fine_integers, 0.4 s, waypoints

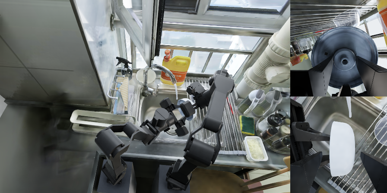R 304 -188 167, 19 30 -94, 60 -79 -13, 70. L 299 -163 133, 63 -75 -19, 76 56 33, 36. Camera -122 0 875, 55 4 -84, 9 -100 1
30381,-18757,16682,-27436,-8976,-4061,6980,29899,-16297,13258,10116,14574,-3847,3606

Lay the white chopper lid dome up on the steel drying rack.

31036,-17999,13894,-27444,-8994,-4092,2751,29978,-16236,13292,10138,14544,-3881,2351
